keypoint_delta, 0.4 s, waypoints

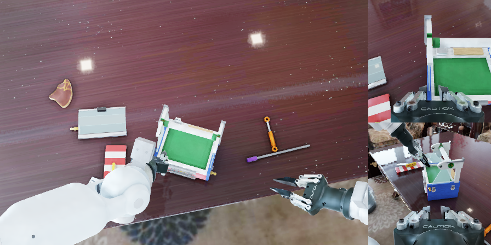R 221 991 220, -74 57 35, 43 0 90, 22. L -65 1064 327, 18 82 54, 95 0 -30, 24. Camera 1148, 0 93 36, 100 0 0

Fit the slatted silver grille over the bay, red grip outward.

R500500500498500496502500504 L396387463542501455553501492
